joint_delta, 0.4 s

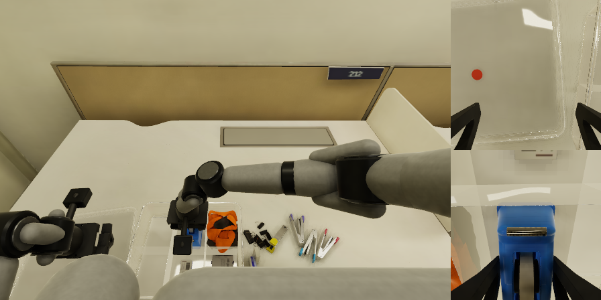R joints -42 -3 -83 -73 -51 -12 -71, 366 159 39, 1 0 -100, 1 100 0, 46. L joints 46 43 57 -146 65 86 3, 287 383 118, 35 4 -94, 7 -100 -1, 89. Torso joints 681. Base. Camera 65 60 653, 71 0 -70, 0 -100 0

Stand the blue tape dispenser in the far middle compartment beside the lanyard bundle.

R500498500502500496502490 B500500500
